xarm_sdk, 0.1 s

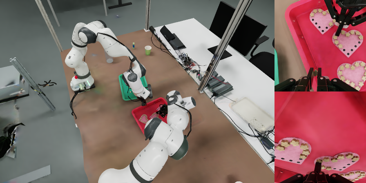R 476 -64 25, -49 41 -77, -63 -77 -1, 0. L 396 27 88, 27 -9 -96, -33 -95 -1, 11. Camera 48 -609 1196, 24 56 -79, 92 -40 0
right.set_servo_cartesian([475.8, -63.9, 25.2, -179.5, 40.0, -38.9])
right.set_gripper_position(0)
left.set_servo_cartesian([395.5, 27.0, 87.7, -179.7, -16.4, -19.1])
left.set_gripper_position(110)

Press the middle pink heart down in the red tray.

right.set_servo_cartesian([473.5, -64.8, 22.2, -180.0, 39.8, -38.7])
right.set_gripper_position(4)
left.set_servo_cartesian([401.3, -44.7, 66.9, -180.0, -20.4, -18.5])
left.set_gripper_position(4)
